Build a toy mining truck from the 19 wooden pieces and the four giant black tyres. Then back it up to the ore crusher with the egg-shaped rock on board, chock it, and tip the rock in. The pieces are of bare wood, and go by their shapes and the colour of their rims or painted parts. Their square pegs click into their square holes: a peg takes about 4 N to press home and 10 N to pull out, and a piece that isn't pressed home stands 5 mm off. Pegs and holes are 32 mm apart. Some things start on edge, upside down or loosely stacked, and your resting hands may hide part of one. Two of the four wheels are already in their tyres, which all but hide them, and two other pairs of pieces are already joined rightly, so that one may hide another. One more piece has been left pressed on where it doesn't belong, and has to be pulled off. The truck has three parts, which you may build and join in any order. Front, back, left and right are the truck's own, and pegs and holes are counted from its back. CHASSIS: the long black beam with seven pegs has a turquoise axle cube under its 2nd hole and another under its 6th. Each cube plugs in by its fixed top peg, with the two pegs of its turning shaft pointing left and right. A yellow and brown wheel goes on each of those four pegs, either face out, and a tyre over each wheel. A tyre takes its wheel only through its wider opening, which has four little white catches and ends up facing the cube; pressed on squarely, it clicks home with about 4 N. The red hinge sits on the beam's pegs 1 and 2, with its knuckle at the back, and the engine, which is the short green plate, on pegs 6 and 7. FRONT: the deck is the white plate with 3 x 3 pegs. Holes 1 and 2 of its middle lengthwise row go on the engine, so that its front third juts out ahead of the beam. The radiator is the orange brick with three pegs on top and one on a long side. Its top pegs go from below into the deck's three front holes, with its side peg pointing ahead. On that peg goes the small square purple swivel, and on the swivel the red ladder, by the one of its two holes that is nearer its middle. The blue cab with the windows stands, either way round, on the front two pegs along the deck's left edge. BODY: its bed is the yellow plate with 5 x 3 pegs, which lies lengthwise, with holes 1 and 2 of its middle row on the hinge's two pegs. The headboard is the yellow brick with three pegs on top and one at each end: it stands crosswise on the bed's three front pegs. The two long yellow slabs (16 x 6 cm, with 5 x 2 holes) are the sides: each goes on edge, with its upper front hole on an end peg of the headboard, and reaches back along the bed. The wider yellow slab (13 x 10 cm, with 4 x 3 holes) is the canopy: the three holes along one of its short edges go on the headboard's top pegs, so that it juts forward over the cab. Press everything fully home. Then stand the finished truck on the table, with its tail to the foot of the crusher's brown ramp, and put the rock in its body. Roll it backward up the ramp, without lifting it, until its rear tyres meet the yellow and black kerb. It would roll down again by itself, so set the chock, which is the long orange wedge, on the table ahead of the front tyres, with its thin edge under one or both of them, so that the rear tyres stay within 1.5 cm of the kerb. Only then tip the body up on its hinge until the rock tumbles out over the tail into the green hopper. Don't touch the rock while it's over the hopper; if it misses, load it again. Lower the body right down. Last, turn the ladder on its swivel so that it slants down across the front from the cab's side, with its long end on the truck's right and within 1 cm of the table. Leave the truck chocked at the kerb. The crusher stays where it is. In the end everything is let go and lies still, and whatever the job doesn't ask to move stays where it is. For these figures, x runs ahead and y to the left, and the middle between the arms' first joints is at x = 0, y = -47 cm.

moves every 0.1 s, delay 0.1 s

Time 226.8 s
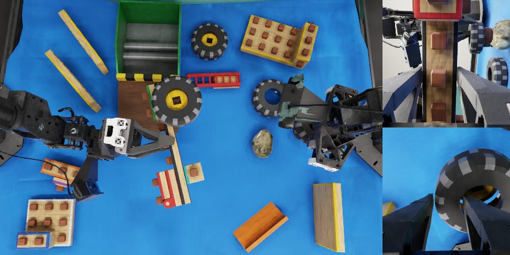C578 R565654278498600500532501595024 L493637273599500488500600501031

R505507500501499497490 L499491501498500497490
R506508500500500496490 L499491501498500497490
R506508500500500496490 L499492502498500498490
R507508501501499496490 L499491501498500497490
R506508501501500496490 L499491501498500497490
R506507501501499496490 L499491501498500497490
R506508501501500496490 L499492501498500498490
R507510501501501495490 L499491501498500497490
R508512501501501494490 L499491500498500497490
R508514502501500493490 L499491501498500497490
R509515502501500492490 L499491500498500497490
R510516501501500491490 L499490500498500497490
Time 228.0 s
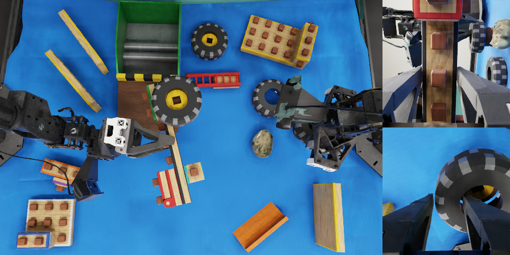C578 R566655278502600500533499594024 L493637273599500489500600501031

R509513502502500493490 L499491500498501497490
R508511501501500494490 L499490500498500497490
R506513501501500498490 L499490500498500497490
R507517501500499499490 L499490500498500497490
R508518501500499499490 L499491500498500497490
